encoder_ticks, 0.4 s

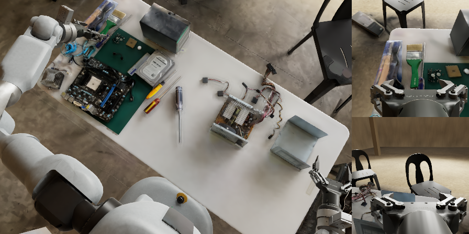R joints -81 65 45 104 20 -20 -26, 540 -339 161, 92 26 -28, 26 -96 -2, 102. L joints 80 -17 -32 -63 -59 32 25, 486 703 81, 61 3 -79, 6 -100 0, 102. Camera 139 45 1148, 21 15 -97, 58 -81 0
1128,2790,2562,3226,2277,1823,1752,102,2958,1856,1688,1332,1378,2414,2332,102

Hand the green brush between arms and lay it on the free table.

1128,2790,2562,3226,2277,1823,1752,102,2718,1771,1849,1466,1501,2399,2379,42
